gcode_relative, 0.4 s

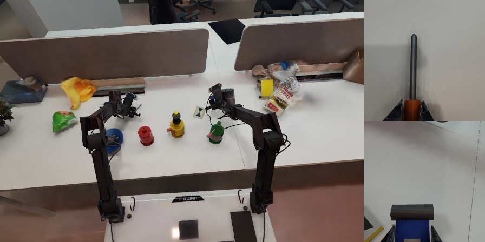R 551 -196 94, 81 19 -56, 35 -92 18, 29. L 559 280 16, 51 -29 -81, -50 -87 0, 14. Camera -153 14 913, 57 -2 -82, -6 -100 -2

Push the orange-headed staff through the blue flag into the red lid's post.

T1 G91 G1 X-51.9 Y74.2 Z62.4 A-13.4 B-10.1 C19.1 S0.0
T2 G91 G1 X-16.3 Y-9.9 Z39.0 A-9.3 B7.6 C7.9 S0.0
